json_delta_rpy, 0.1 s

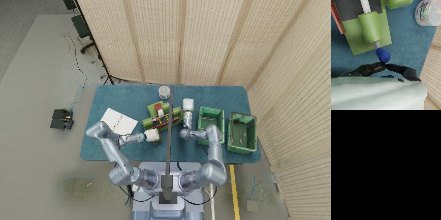R 572 -118 163, 34 6 -94, 92 19 34, 0, tips 2 108 95, -19 116 128, -26 79 87, -42 75 79, -59 69 78. L 313 122 96, 6 6 -100, 16 -99 -5, 17, tips 1 94 113, 21 114 143, 30 69 105, 44 68 91, 58 62 77. Camera -152 -7 1407, 48 3 -88, 3 -100 -2

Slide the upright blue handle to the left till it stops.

{"left": {"position": {"x": 2.3, "y": 2.5, "z": 0.6}, "grip": 0.00}}
